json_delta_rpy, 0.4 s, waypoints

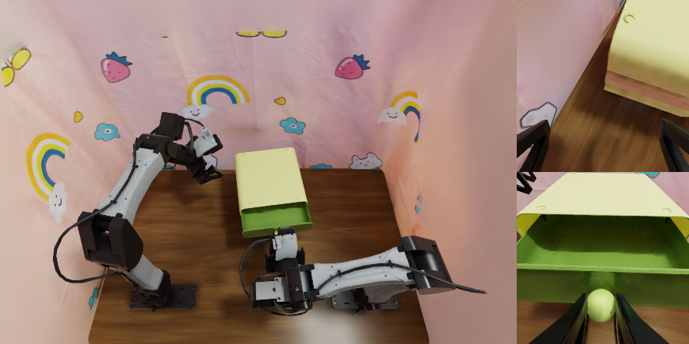R 131 -47 191, 91 15 -38, 16 -99 2, 24. L 364 157 217, 29 -56 -78, -88 -47 1, 98. Camera -133 -6 967, 52 2 -85, 0 -100 -2

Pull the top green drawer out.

{"right": {"position": {"x": -3.1, "y": 4.8, "z": 2.9}, "rotation": {"roll": 1.0, "pitch": -0.2, "yaw": 0.3}, "grip": 0.13}, "left": {"grip": 1.00}}
